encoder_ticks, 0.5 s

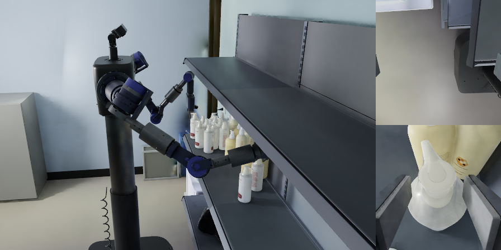R joints 143 -50 -94 -49 78 107 -82, 620 -368 161, -1 72 -69, 100 0 0, 40. L joints 59 82 -92 -109 -13 139 -18, 408 470 97, -1 -1 -100, -3 -100 1, 90. Camera 85 -1766 870, 13 93 -34, 99 -14 0
3678,1479,978,1491,2931,3263,1110,40,2723,2984,1005,810,1898,3635,1842,90

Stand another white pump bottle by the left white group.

3674,1474,977,1490,2930,3257,1110,32,2723,2984,1005,810,1898,3635,1842,90
